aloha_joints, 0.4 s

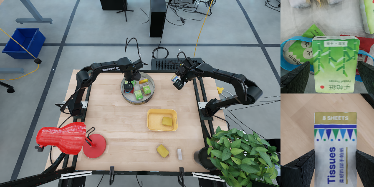R joints -51 80 49 -39 -3 -9, 226 -273 98, 24 26 -94, 74 -67 0, 48. L joints 33 128 103 -65 0 33, 228 101 63, 0 0 -100, -100 1 0, 61. Camera -244 8 910, 41 1 -91, 0 -100 -1
[0.573, 2.226, 1.791, -1.130, 0.003, 0.569, 0.76, -0.896, 1.400, 0.853, -0.679, -0.054, -0.161, 0.60]

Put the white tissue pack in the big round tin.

[0.572, 2.183, 1.769, -1.150, 0.003, 0.570, 0.76, -0.854, 1.421, 0.879, -0.689, -0.038, -0.116, 0.57]
